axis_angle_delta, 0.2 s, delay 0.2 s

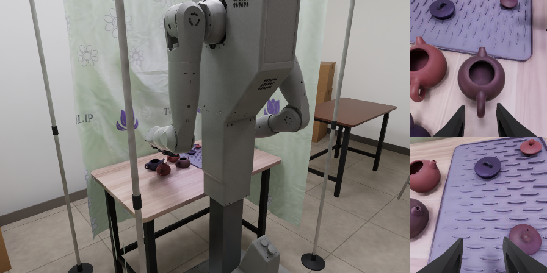R 396 -215 87, 78 18 -61, 8 -98 -18, 41. L 435 10 101, 17 -71 -69, -97 -24 0, 31. Base. Camera -937 842 793, 75 -57 -34, -61 -80 0

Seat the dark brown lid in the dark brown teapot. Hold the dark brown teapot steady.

right position: -0.8 -2.4 -2.3; rotation: 0.23 0.28 -0.93 3.4; gripper: 4.2
left position: 0.0 -0.2 0.1; rotation: -0.83 -0.30 -0.47 0.2; gripper: 3.3
base: 0.0 0.0 0.0
